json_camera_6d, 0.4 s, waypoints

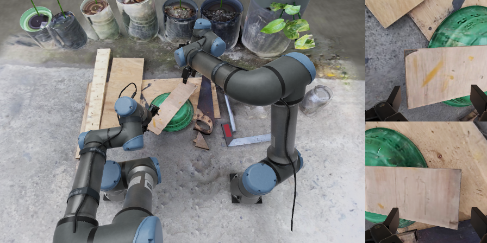R 33 -229 1189, -20 68 70, 53 -53 66, 88. L -149 3 1066, 18 19 96, 53 -85 6, 87. Camera 1071, 1 -46 -89
{"right": {"position": [0.033, -0.229, 1.189], "rotation": [-0.826, -0.501, 0.257, 0.528, -0.529, 0.665], "gripper": 0.088}, "left": {"position": [-0.149, 0.003, 1.066], "rotation": [-0.828, -0.499, 0.255, 0.530, -0.846, 0.064], "gripper": 0.087}}

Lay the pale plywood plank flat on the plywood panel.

{"right": {"position": [0.030, -0.223, 1.197], "rotation": [-0.827, -0.500, 0.257, 0.527, -0.529, 0.666], "gripper": 0.088}, "left": {"position": [-0.148, 0.006, 1.076], "rotation": [-0.827, -0.500, 0.257, 0.530, -0.845, 0.062], "gripper": 0.087}}
